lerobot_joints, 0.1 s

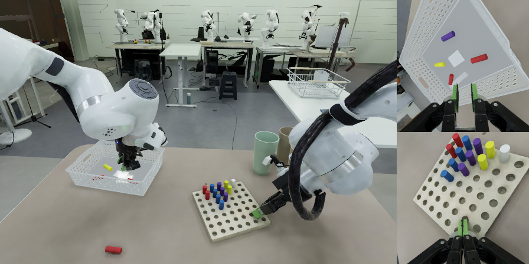R joints 68 -8 -48 -151 62 146 -84, 399 -169 31, 4 65 -76, 79 -49 -38, 0. L joints -32 -2 7 -133 39 131 -3, 516 265 105, 32 37 -87, -66 -57 -48, 24. Camera -87 -11 565, 88 4 -48, 5 -100 1
{"right_j1.pos": 67.8, "right_j2.pos": -8.1, "right_j3.pos": -47.6, "right_j4.pos": -151.2, "right_j5.pos": 62.1, "right_j6.pos": 145.6, "right_j7.pos": -84.0, "right_grip.pos": 0, "left_j1.pos": -32.4, "left_j2.pos": -2.3, "left_j3.pos": 6.7, "left_j4.pos": -132.7, "left_j5.pos": 39.3, "left_j6.pos": 130.8, "left_j7.pos": -2.8, "left_grip.pos": 27}

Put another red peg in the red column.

{"right_j1.pos": 67.8, "right_j2.pos": -8.1, "right_j3.pos": -47.6, "right_j4.pos": -151.2, "right_j5.pos": 62.1, "right_j6.pos": 145.6, "right_j7.pos": -84.0, "right_grip.pos": 0, "left_j1.pos": -29.0, "left_j2.pos": 4.0, "left_j3.pos": 10.1, "left_j4.pos": -124.5, "left_j5.pos": 29.7, "left_j6.pos": 124.7, "left_j7.pos": 18.3, "left_grip.pos": 27}
